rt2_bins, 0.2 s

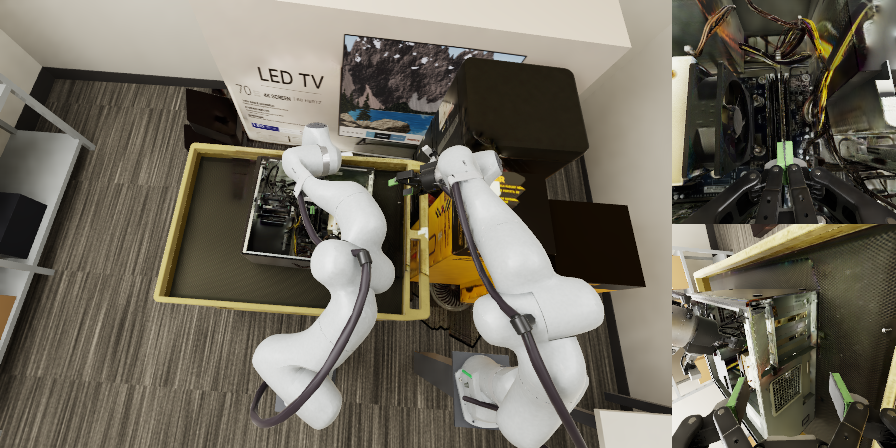R 622 34 180, 2 73 -68, -4 -68 -73, 87. L 552 338 77, -53 5 -85, 4 100 3, 2. Camera 146 218 1218, 30 2 -95, 7 -100 0

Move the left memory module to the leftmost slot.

0 128 128 128 128 128 128 0 128 128 128 129 128 128 255
